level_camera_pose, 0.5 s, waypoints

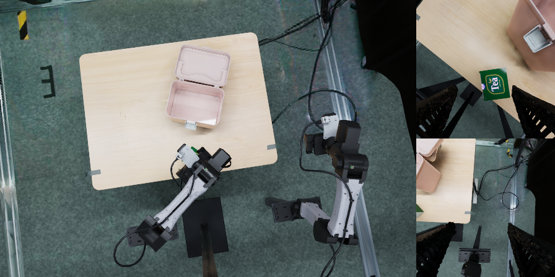R 417 1157 156, -7 89 45, 98 -1 18, 94. L -34 1309 70, -35 89 29, 69 4 72, 94. Camera 1456, 3 99 12, 100 -3 0
R604789289493589545598499518094 L492827267465589529569504572094

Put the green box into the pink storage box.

L502835270461588526559502581094
